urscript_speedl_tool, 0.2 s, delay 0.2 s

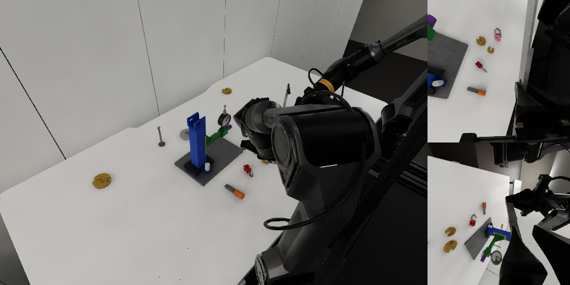R 222 468 566, -72 40 -57, -29 -92 -27, 32. L 164 522 479, 36 89 29, 89 -24 -39, 8. Camera 686, 0 69 72, 100 0 0

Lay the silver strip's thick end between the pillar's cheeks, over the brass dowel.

speedl(in_tool([0.002, -0.005, 0.024, 0.01, 0.01, -0.01]), a=5) # right
rq_move(172) # right
speedl(in_tool([0.000, 0.000, 0.000, 0.00, 0.00, 0.00]), a=5) # left
rq_move(255) # left
